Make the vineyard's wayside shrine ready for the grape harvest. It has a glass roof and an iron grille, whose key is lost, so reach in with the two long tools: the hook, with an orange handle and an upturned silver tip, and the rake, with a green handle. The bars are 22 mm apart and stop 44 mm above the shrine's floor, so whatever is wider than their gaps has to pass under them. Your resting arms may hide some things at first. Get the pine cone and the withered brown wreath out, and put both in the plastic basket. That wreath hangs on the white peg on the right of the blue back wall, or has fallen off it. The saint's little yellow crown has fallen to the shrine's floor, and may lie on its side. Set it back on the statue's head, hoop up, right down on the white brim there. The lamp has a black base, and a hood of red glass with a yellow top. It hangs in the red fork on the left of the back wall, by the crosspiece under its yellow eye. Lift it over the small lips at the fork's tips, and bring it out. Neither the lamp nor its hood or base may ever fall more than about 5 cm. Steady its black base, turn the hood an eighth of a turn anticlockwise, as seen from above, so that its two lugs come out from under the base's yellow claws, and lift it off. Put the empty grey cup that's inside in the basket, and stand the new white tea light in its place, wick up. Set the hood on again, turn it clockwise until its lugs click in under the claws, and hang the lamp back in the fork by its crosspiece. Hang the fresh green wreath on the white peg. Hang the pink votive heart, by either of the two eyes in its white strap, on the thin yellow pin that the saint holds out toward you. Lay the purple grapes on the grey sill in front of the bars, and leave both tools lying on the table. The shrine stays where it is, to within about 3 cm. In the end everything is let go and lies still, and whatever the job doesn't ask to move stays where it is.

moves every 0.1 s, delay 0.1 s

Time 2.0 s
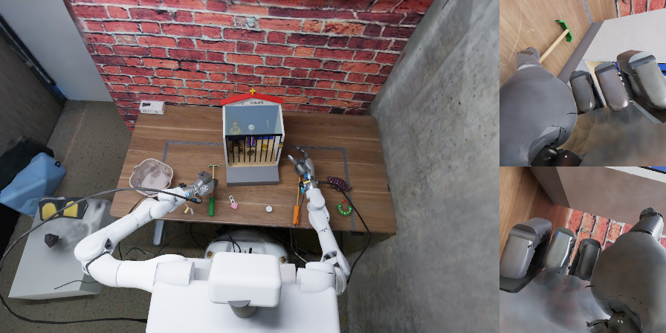C563 R563828440422484561453452426094e593799294 L454835399484567573593485535059e378751293

L518533459521528518500e502518480
L510538472511516511500e506532479
L502542485502504503500
L499524497
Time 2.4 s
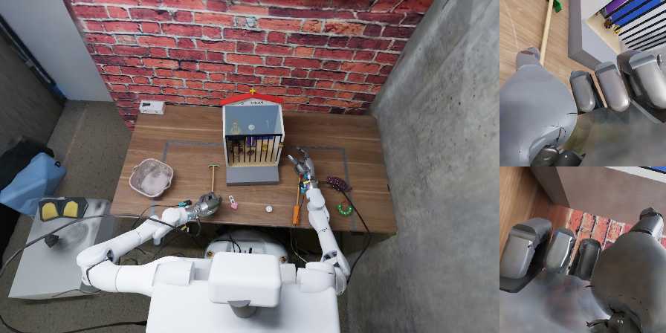C563 R563828440422484561453452426094e593799294 L459847387498544590600501502058e378756287

L500509499
hold
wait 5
L501511500
L502522501501499500500
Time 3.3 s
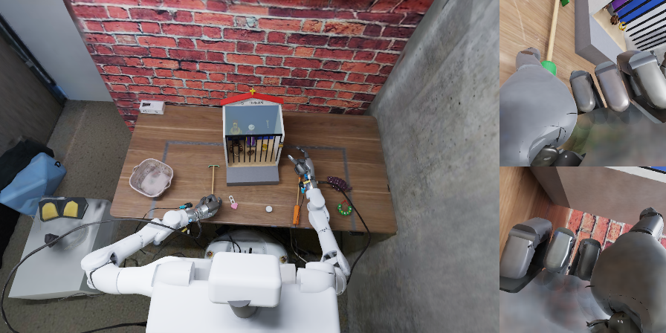C563 R563828440422484561453452426094e593799294 L459851386498544590600501502058e380761285

L502524499
L502520499
L501510500499500499460e506513495
L500504500499500499460e504507495
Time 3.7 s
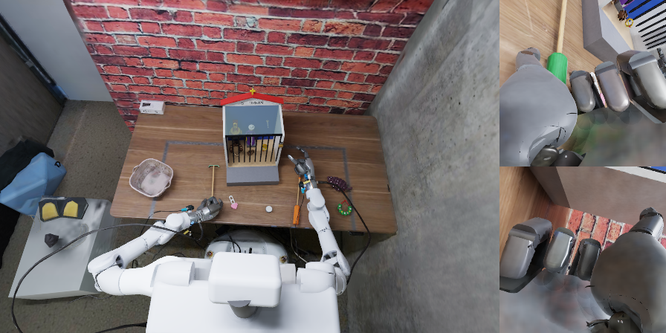C563 R563828440422484561453452426094e593799294 L460859386498544590600500503045e383769283

L499500500500499500468
L499501500500499501479
L500501499500500500479
L501500499500500500479
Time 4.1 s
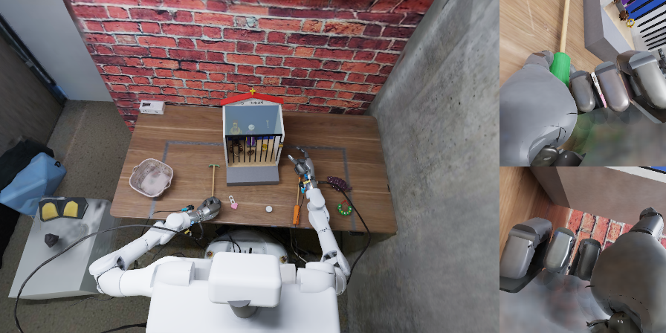C563 R563828440422484561453452426094e593799294 L460859387497544590600500503024e384770282

hold
hold
hold
hold
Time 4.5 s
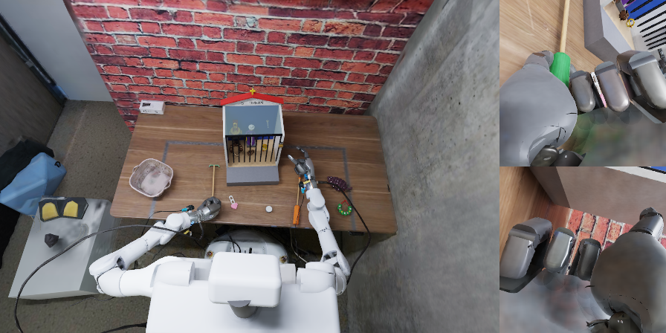C563 R563828440422484561453452426094e593799294 L460860387497544590600500503024e383769282

L501482497
L503464495
L519460490
L533466485500501500490
L546476478497501499490e503509492
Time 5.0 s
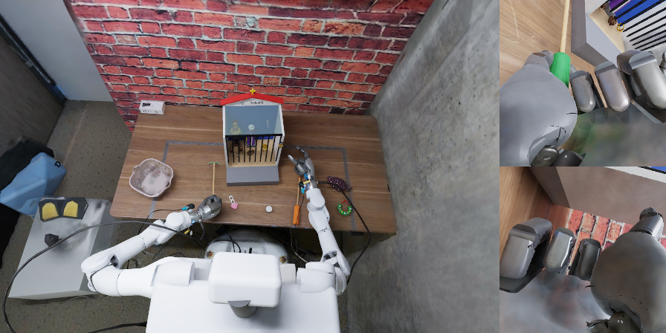C563 R563828440422484561453452426094e593799294 L463849384496544590600500504024e380763283

L549478480e509522490
L551478482498499498490
L554477481498500498490
L554477483499500498490
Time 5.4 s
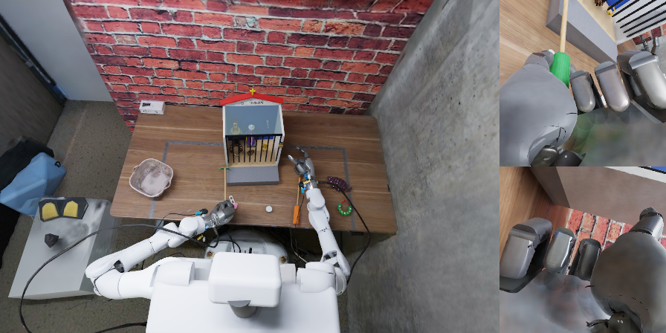C563 R563828440422484561453452426094e593799294 L480842374495548588600502505024e383770280

L554477483499500498490
L554478484499500498490
L556478485498500497490
L549486499498501497490
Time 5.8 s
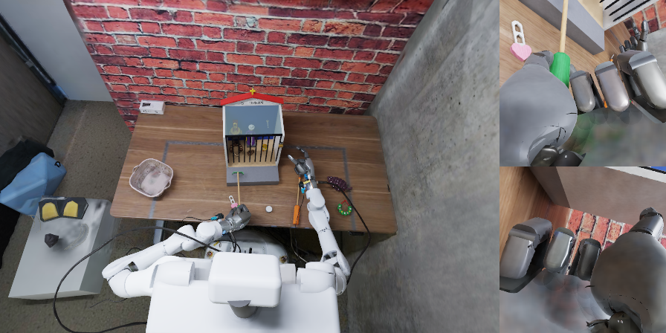C563 R563828440422484561453452426094e593799294 L499836367493551586600502506024e392783283

L541494514
L525503528500500499490
L518509531
L509506521
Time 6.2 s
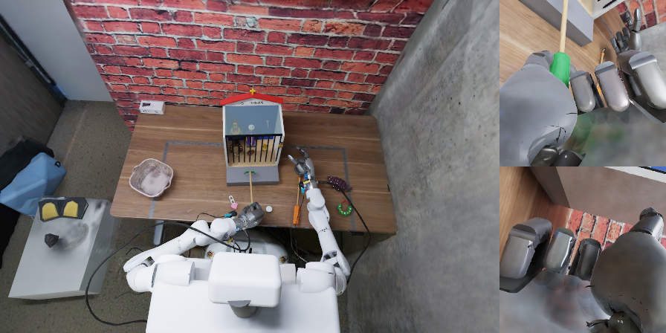C563 R563828440422484561453452426094e593799294 L512836371495553585600500506024e404794289

L504501509
L502498502
L502498501
L502499501
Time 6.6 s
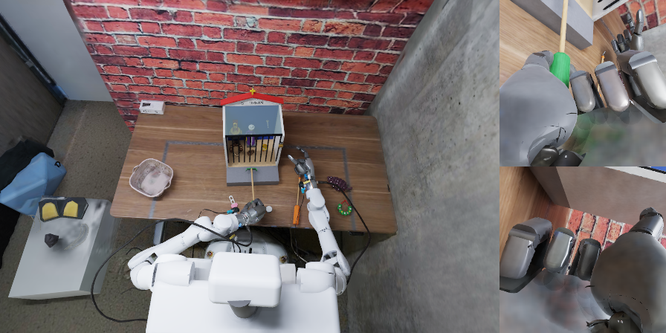C563 R563828440422484561453452426094e593799294 L514837374495552585600500506024e407795292

hold
hold
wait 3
L503504510498498500490
L507509519498497500490
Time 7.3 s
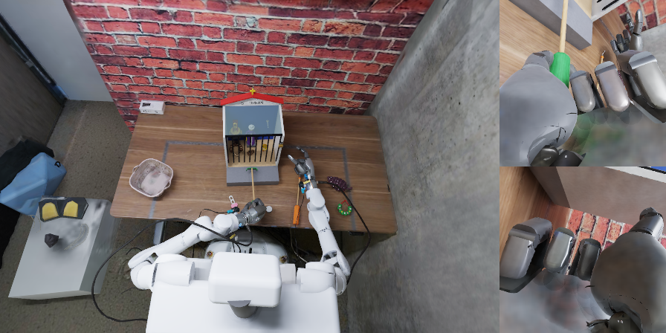C563 R563828440422484561453452426094e593799294 L514837375495553585600500506024e408795293

L503506528
L499503531
L496494532499499500490
L495486532
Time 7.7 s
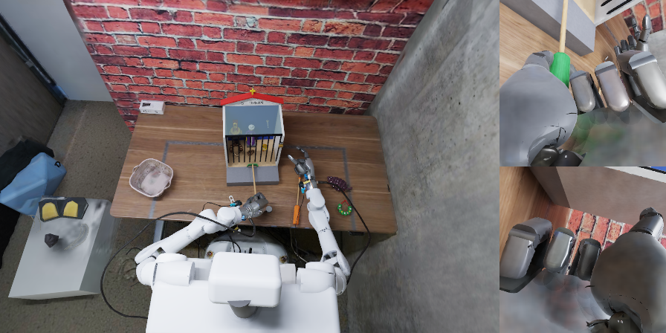C563 R563828440422484561453452426094e593799294 L516840384493555583600500508024e412797299

L495476532499499499490
L495471531498500499490
L494475536e504488532
L493482541499499500490
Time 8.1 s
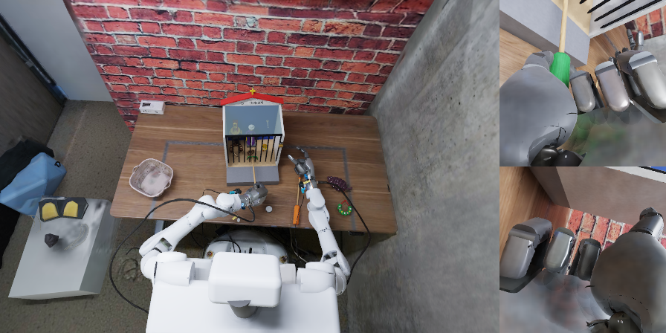C563 R563828440422484561453452426094e593799294 L515832394494558581600499507024e416795308

L491492541498499500490
L493496538497499500490
L495506525496499500490
L498514511495500500490
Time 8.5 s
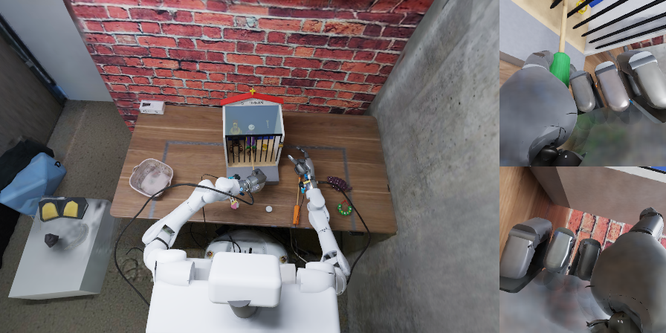C563 R563828440422484561453452426094e593799294 L514830408494561579600500508024e418791318

L501512493496500500490
L502505483
L504501476
L504502473e492504485
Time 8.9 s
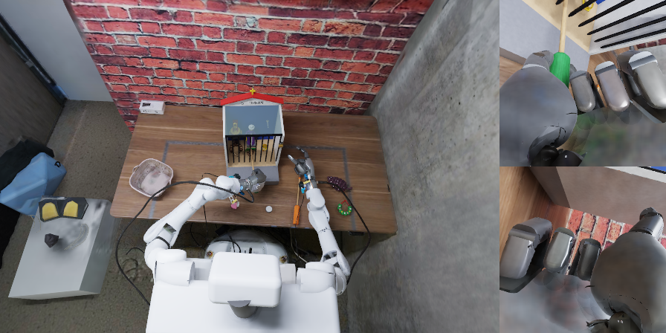C563 R563828440422484561453452426094e593799294 L514833406493564577600500508024e419791318

L503502470e490504483
L501502468
L501502477
L500502490
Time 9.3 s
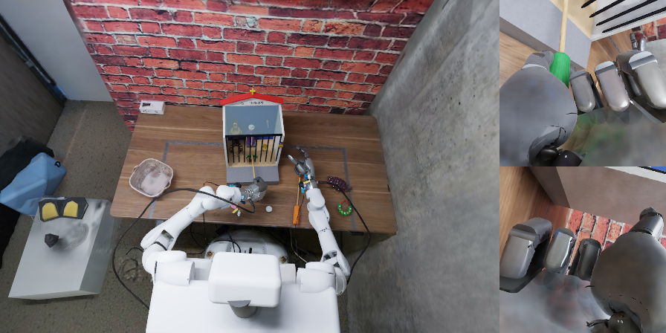C563 R563828440422484561453452426094e593799294 L516833395494564576600500508024e417793313

L497501499
L497501500
L497501500
L498501500
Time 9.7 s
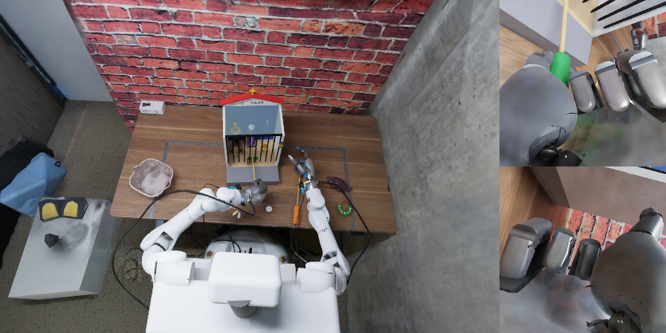C563 R563828440422484561453452426094e593799294 L516833394494564576600500508024e416793312

hold
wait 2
L500500490
L501500480
L504501472
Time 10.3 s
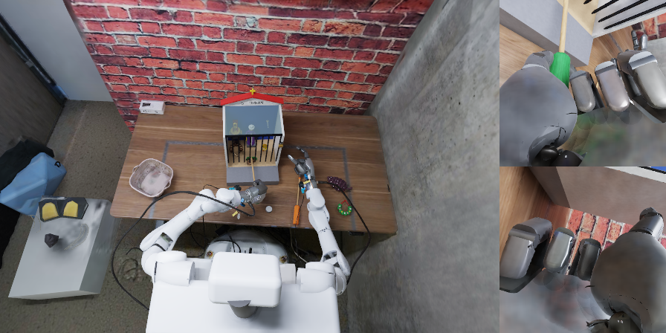C563 R563828440422484561453452426094e593799294 L515833393493564577600500509024e416794311

L505502469
L503501471500501499490
L502501473500502499490
L499501478500503500490
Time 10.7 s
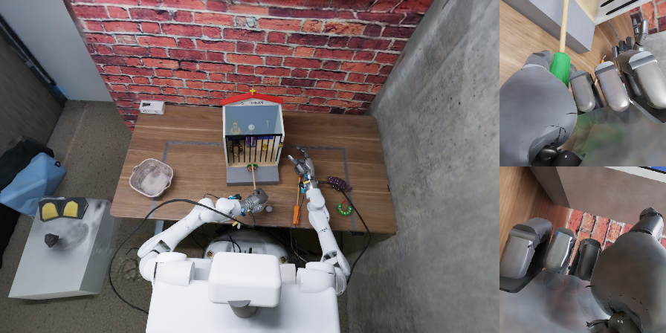C563 R563828440422484561453452426094e593799294 L516833381494564577600499508024e414796304

L498501481
L497501482500503500490
L498501481e486493492
L498500489
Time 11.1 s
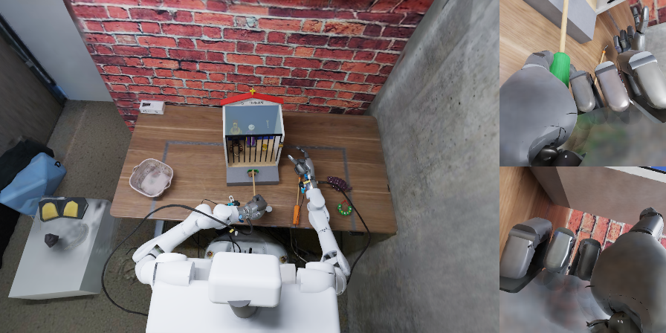C563 R563828440422484561453452426094e593799294 L515833374497564577600499504024e410795300

L500501494
L499494504
L498487509501501500490
L491476506505500501490
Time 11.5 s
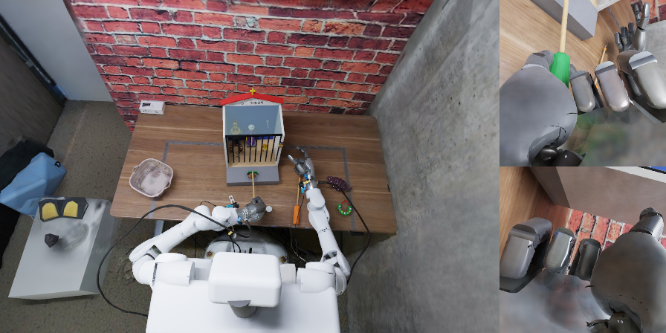C563 R563828440422484561453452426094e593799294 L514833372498564577600500503024e407793299

L486470499508499500490
L473485492507500500490
L460503491506501501490
L459519493504500502490
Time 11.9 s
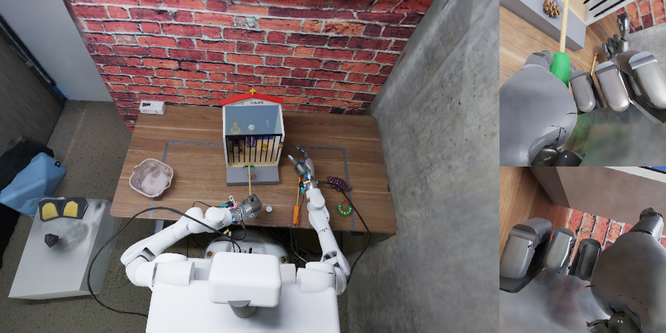C563 R563828440422484561453452426094e593799294 L507824373498556583600498503024e400788296

L467527494
L478532497499499501490
L483534502499497501490
L492522501
